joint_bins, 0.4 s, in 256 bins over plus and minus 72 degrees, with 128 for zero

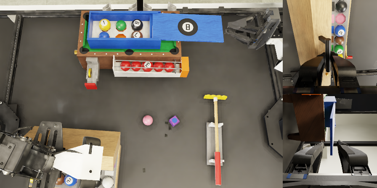R joints -87 12 51 -88 -87 -64, 259 -250 152, 1 100 0, 0 0 100, 25. L joints -21 -10 23 1 78 -16, -98 188 177, 1 -1 -100, -100 8 -1, 7. Camera -144 -2 782, 33 0 -95, -1 -100 -1

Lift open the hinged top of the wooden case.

138 89 155 139 154 157 104 165 127 127 109 135 168 0
